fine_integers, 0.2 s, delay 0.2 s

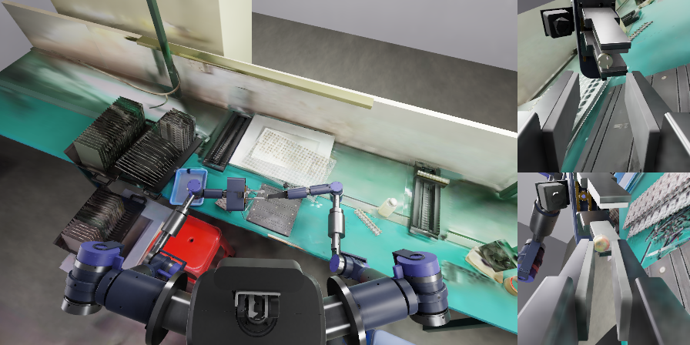R 489 -56 125, -8 98 -21, 52 -14 -84, 9. L 499 -14 120, 4 -100 -7, -85 0 -52, 26. Camera -119 6 1272, 54 0 -84, 3 -100 2
48904,-5579,12545,-17072,-5422,-3272,935,49912,-1418,12002,9682,-16553,15862,2600

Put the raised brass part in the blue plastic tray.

48811,-5771,12382,-17176,-5387,-3192,334,49620,-2443,12492,9659,-16480,15905,393
